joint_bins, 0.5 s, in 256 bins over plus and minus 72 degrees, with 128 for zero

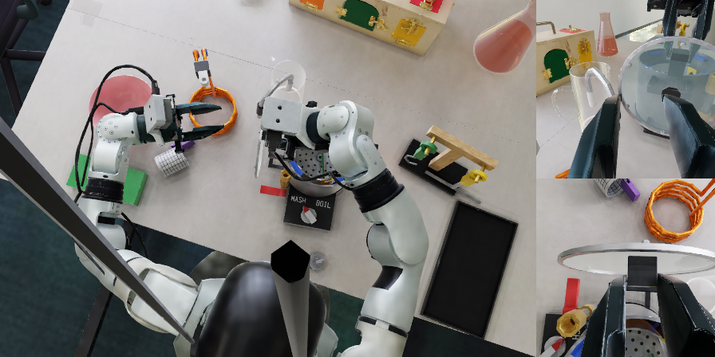R joints -96 -16 52 32 21 40 74, 300 101 168, -14 62 -77, 97 24 2, 18. L joints -12 55 13 12 -50 5 -72, 295 206 160, 53 -85 0, -85 -53 0, 29. Camera 87 24 936, 18 7 -98, 38 -92 0

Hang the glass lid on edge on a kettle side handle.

128 128 128 129 128 127 128 0 128 128 128 128 128 128 128 92
